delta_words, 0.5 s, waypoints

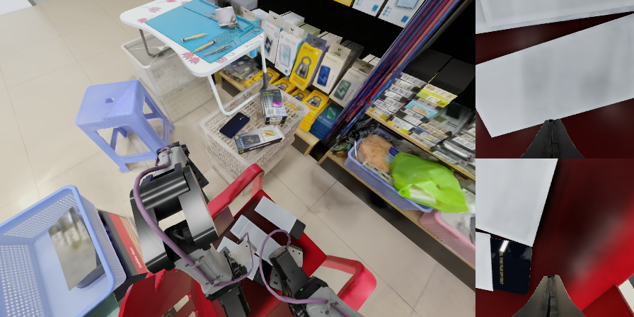R 144 709 -71, -7 99 9, 94 9 -34, 0. L -20 708 -37, 13 99 10, 70 -2 -71, 0. Camera 1044, 0 88 47, 100 0 0

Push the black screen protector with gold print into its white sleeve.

R right 2 down 5 near 9 tipnear 2 ccw 1 tipright 1 L left 6 down 5 away 8 tipaway 2 tipleft 1
